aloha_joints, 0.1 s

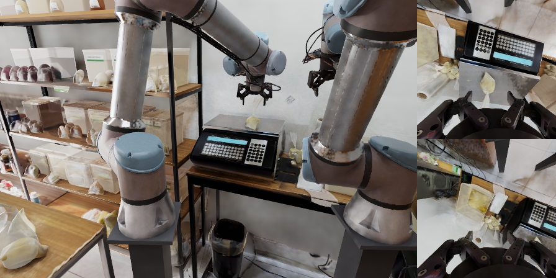R joints 75 -117 127 -124 -97 -17, 406 -307 398, 36 -22 -91, 2 97 -23, 88. L joints 39 -76 104 -139 -72 -40, 565 -52 315, 46 -7 -88, 13 99 -1, 87. Camera -543 124 578, 93 3 -37, 3 -100 0
[0.680, -1.321, 1.822, -2.429, -1.250, -0.691, 1.00, 1.315, -2.038, 2.219, -2.166, -1.694, -0.293, 1.00]

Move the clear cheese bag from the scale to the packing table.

[0.685, -1.302, 1.821, -2.454, -1.251, -0.677, 1.00, 1.315, -2.038, 2.219, -2.166, -1.694, -0.293, 1.00]
